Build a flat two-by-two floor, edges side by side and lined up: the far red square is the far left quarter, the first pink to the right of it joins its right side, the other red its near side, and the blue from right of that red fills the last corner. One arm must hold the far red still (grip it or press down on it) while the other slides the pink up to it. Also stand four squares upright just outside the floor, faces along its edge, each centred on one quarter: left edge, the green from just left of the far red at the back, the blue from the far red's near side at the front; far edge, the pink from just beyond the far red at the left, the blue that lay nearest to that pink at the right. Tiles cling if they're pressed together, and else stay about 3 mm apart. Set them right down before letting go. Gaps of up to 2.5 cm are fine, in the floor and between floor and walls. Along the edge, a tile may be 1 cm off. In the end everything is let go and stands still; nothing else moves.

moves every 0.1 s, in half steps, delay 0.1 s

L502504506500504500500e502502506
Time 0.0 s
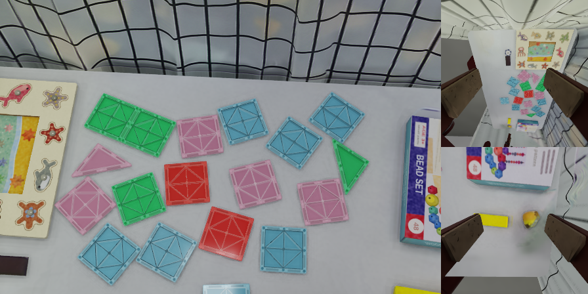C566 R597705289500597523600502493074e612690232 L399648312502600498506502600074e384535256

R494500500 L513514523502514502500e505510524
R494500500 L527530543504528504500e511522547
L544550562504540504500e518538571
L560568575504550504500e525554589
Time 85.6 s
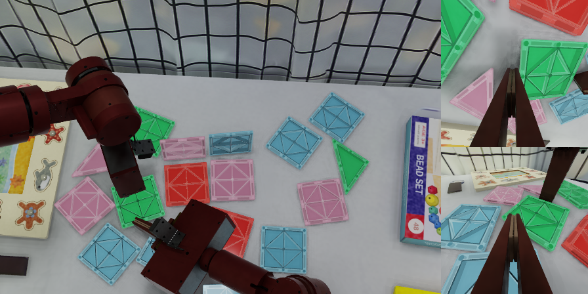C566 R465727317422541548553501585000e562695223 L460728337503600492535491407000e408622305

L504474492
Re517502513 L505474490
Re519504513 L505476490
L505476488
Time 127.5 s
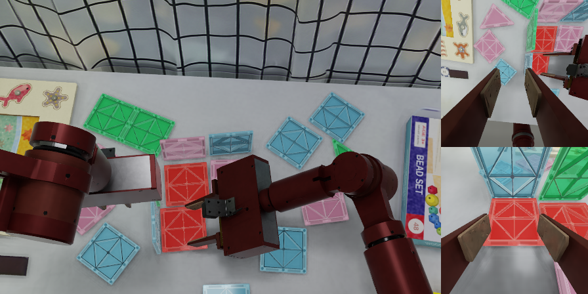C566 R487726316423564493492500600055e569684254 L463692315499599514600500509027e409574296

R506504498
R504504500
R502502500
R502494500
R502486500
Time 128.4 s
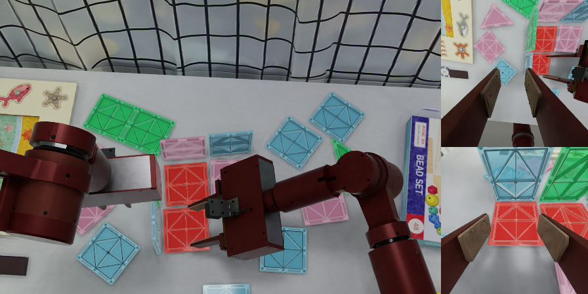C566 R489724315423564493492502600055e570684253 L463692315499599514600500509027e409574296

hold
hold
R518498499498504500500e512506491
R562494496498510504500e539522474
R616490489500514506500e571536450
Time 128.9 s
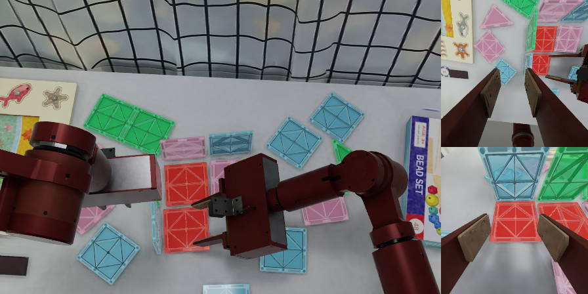C566 R492723315423564494494502600055e573686252 L463692315499599514600500509027e409574296

R653490475500518502500e594540432
R660492459500516498500e598534424
R637492452502510494500e584524429
R588496463502506494500e555512451
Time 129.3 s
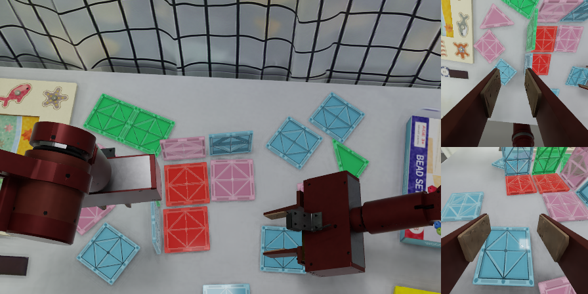C566 R522720309423563503505501600055e589692240 L463692315499599514600500509027e409574296

R533500482e523504479
R506500496
hold
hold
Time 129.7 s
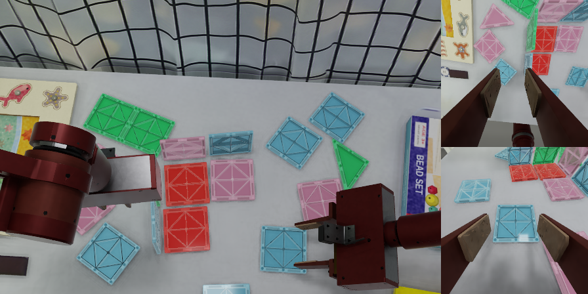C566 R530720306424565505507501600055e595694234 L463692315499599514600500509027e409574296

hold
R500508500e500502496
R500524500e498502492
R500526500e498502492
R500514500e500502496
hold
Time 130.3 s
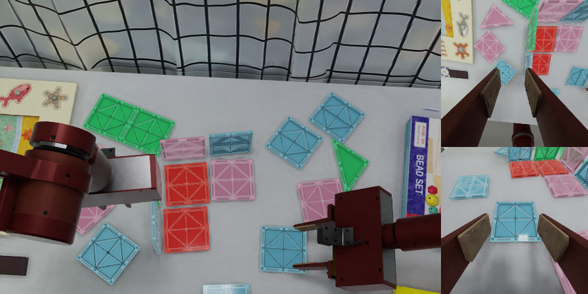C566 R530723306424565506507500600055e595694234 L463692315499599514600500509027e409574296

hold
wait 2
R498506502
R494514504
R494514502
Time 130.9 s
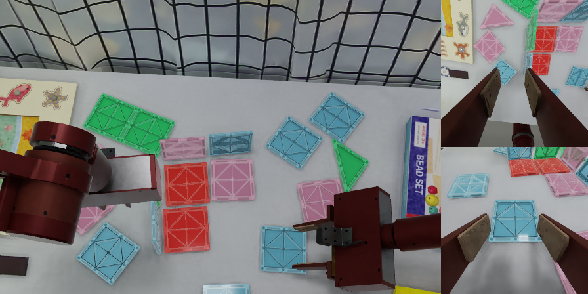C566 R530724306424565505507500600055e595694233 L463692315499599514600500509027e409574296

R498510502
R500508500
R500506500
R500506500
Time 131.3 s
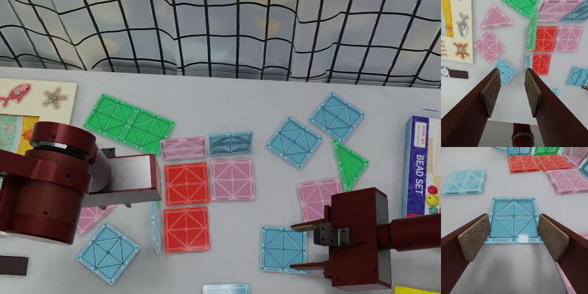C566 R529726307424565506507500600055e594694233 L463692315499599514600500509027e409574296

R500506500
R498504500
R496502500500498500500
R492500502
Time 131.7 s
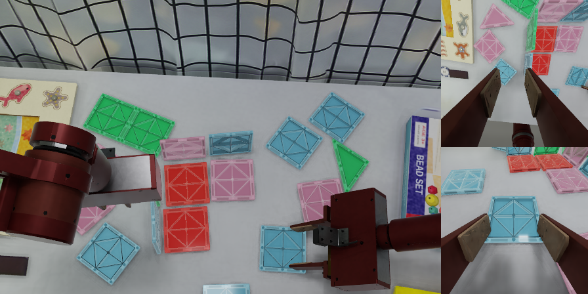C566 R529726307424564506507500600055e594694234 L463692315499599514600500509027e409574296

R490502503500496500500
R488502503
R488502505
R488502503500496500500
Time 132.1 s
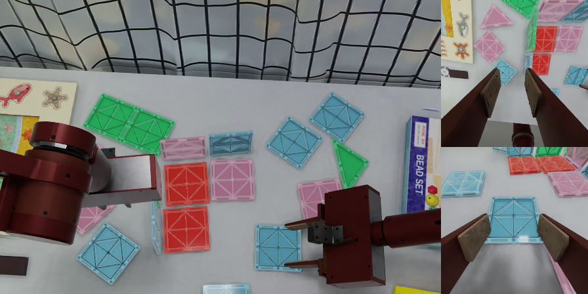C566 R527726308423564504505500600055e593694235 L463692315499599514600500509027e409574296

R490500503
R490500505
R488502505500496498500
R488502505
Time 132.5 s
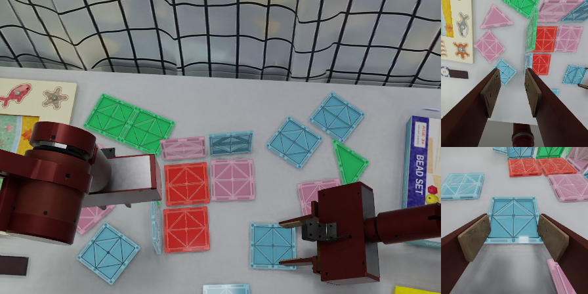C566 R524726309423564502503500600055e592693237 L463692315499599514600500509027e409574296

R490502505
R490502505500498500500
R490500505500496500500
R490500505
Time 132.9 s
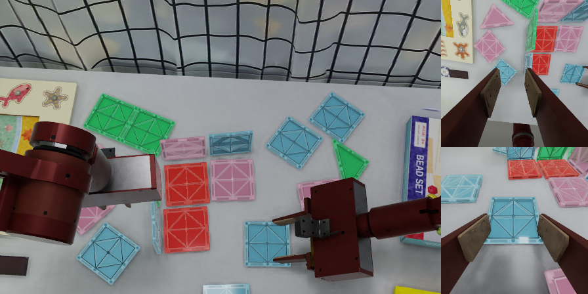C566 R522726310423564501501500600055e590692240 L463692315499599514600500509027e409574296

R490502507500498500500
R490502507500496500500
R490502507
R490500507
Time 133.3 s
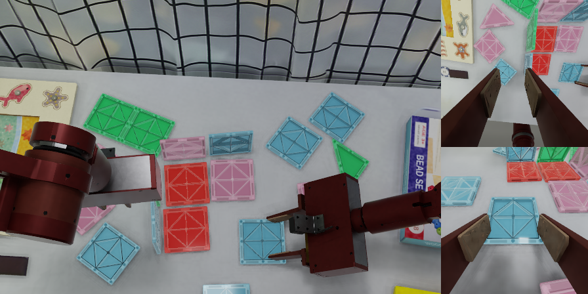C566 R520726311423564499499500600055e589692242 L463692315499599514600500509027e409574296

R490502507500498500500
R490502507500496500500
R490500507
R490500507500498498500
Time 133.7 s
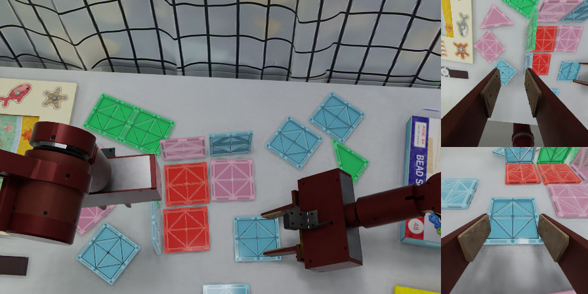C566 R518726312423564498497500600055e588691244 L463692315499599514600500509027e409574296

R492502506500496498500
R496502504
R496502504
R494502506
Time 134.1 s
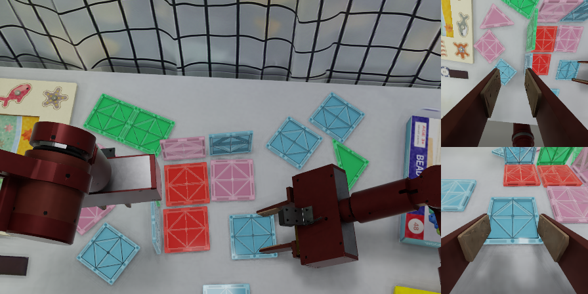C566 R516726314423564496495500600055e586690247 L463692315499599514600500509027e409574296

R494500506
R496500504502498500500
R496502504
R496502504
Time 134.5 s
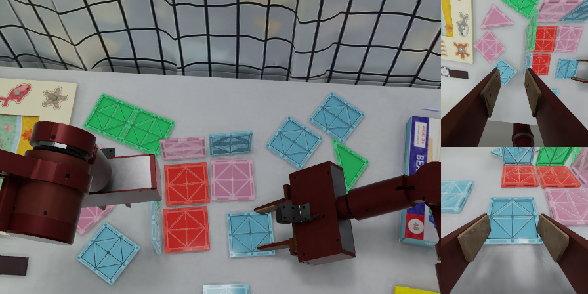C566 R515726315423564496495500600055e586689248 L463692315499599514600500509027e409574296

R496500504
R496500502500498500500
R496502502
R496502504
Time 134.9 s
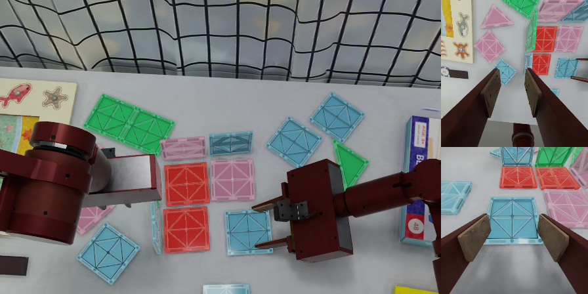C566 R514726315423564496494500600055e585688249 L463692315499599514600500509027e409574296

R496502504
R498502504500498500500e486496505
Re486498503
R498500502
